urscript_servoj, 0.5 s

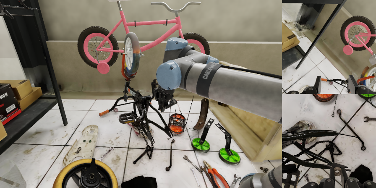R joints -56 -76 -104 -80 88 96, 438 -207 328, 16 7 -98, -87 -45 -17, 14. L joints -69 -66 -75 -74 75 -29, 444 283 736, 84 4 -55, 38 -76 52, 48. Camera -127 -11 705, 88 -15 -45, -17 -99 0
servoj([-0.9793, -1.3201, -1.8216, -1.3948, 1.5398, 1.6780]) # right
rq_move(214) # right
servoj([-1.2073, -1.1503, -1.3022, -1.2949, 1.3054, -0.5007]) # left
rq_move(115) # left

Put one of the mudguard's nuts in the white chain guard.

servoj([-0.8162, -1.2903, -1.7361, -1.5104, 1.5122, 1.6479]) # right
rq_move(255) # right
